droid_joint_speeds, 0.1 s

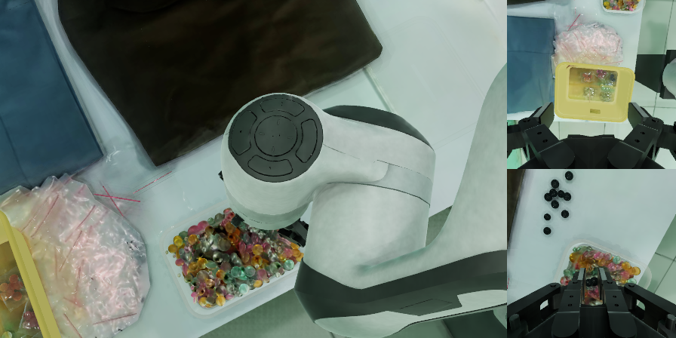R joints 43 2 7 -159 0 160 75, 250 -12 78, 0 0 -100, -94 -35 0, 15. L joints 1 -41 -1 -154 -1 112 45, 324 308 313, -1 -1 -100, -100 -2 1, 85. Camera 138 66 854, 21 -12 -97, -48 -88 0

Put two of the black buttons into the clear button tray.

[-0.02, 0.10, 0.00, 0.01, -0.09, 0.09, -0.40, 1.00, 0.00, 0.00, 0.00, 0.00, 0.00, 0.00, 0.00, 0.00]
